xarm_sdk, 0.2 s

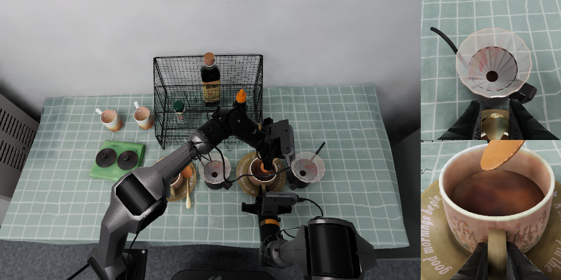R 209 -138 52, 87 -5 -50, -6 -100 -1, 11. L 276 -181 205, -8 -70 -71, -99 10 1, 16. Camera 0 -2 873, 43 3 -90, -2 -100 -5
right.set_servo_cartesian([209.4, -137.6, 52.1, -178.6, -60.1, -4.8])
right.set_gripper_position(94)
left.set_servo_cartesian([275.9, -180.9, 204.8, 179.0, -44.8, -95.1])
left.set_gripper_position(140)

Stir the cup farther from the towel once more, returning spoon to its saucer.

right.set_servo_cartesian([209.2, -137.7, 52.3, -178.6, -60.0, -4.8])
right.set_gripper_position(0)
left.set_servo_cartesian([275.2, -179.7, 206.9, 179.3, -44.7, -95.4])
left.set_gripper_position(0)
